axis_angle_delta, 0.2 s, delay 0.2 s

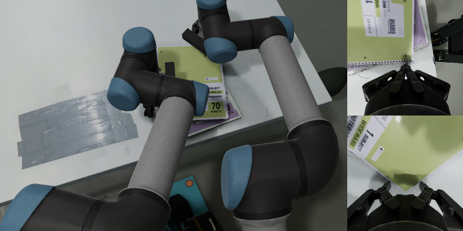R 886 -170 20, 10 -12 -99, 78 62 0, 85. L 700 53 31, -17 -3 -98, -98 13 17, 1. Camera 144 86 1141, 43 -8 -90, -17 -98 0

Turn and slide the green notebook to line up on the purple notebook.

right position: -0.1 2.5 0.0; rotation: -0.07 -0.05 1.00 13.2
left position: -4.9 -2.6 0.1; rotation: -0.09 0.35 0.93 14.2; gripper: 0.0
